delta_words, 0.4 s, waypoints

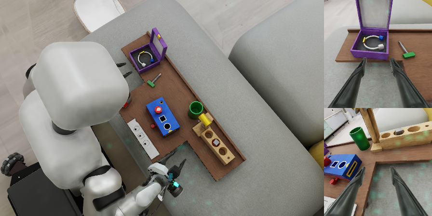R 58 1038 153, 61 29 74, 68 28 -68, 41. L -136 1038 487, 79 33 52, 56 -3 -83, 41. Camera 1145, 0 95 30, 100 0 0

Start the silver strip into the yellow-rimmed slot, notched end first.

R left 38 down 2 away 17 tipnear 9 ccw 27 tipright 5 L right 0 tipaway 0
